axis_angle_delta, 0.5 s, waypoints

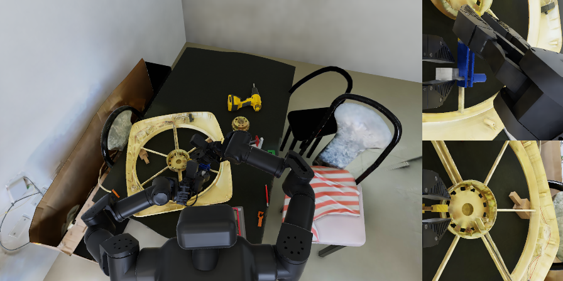R 528 73 105, 24 60 -76, 93 -38 -1, 29. L 466 16 69, 66 -27 -70, -37 -93 0, 26. Camera -105 -22 1185, 57 -1 -82, -4 -100 -2

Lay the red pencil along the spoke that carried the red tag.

right position: -2.5 -4.6 3.5; rotation: 0.00 -0.01 -1.00 5.0; gripper: 3.0
left position: -0.1 -0.2 0.1; rotation: -0.76 0.07 -0.64 0.3; gripper: 2.7
